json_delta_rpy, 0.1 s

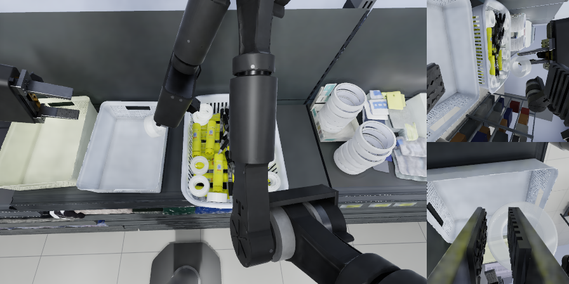R 493 -84 198, -11 41 -91, -99 7 15, 15. L 519 111 213, 8 -92 -39, -4 -39 92, 74. Camera 256 -177 554, 45 -3 -89, -3 -100 2

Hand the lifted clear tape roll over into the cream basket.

{"right": {"position": {"x": 5.3, "y": 11.1, "z": 2.6}, "rotation": {"roll": 7.3, "pitch": 0.2, "yaw": 0.0}, "grip": 0.00}, "left": {"position": {"x": -2.4, "y": -13.6, "z": -1.7}, "rotation": {"roll": -6.4, "pitch": 0.8, "yaw": -1.5}, "grip": 0.90}}
